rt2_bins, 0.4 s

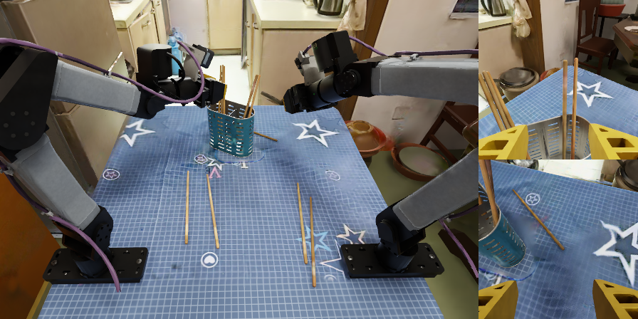R 341 -149 209, 73 27 -62, 33 -94 -2, 49. L 370 62 248, 64 -74 -18, -76 -65 0, 40. Camera -319 21 582, 76 -2 -65, -2 -100 0

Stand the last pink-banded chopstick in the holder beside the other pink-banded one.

0 128 128 128 128 128 128 120 124 132 130 129 128 128 145
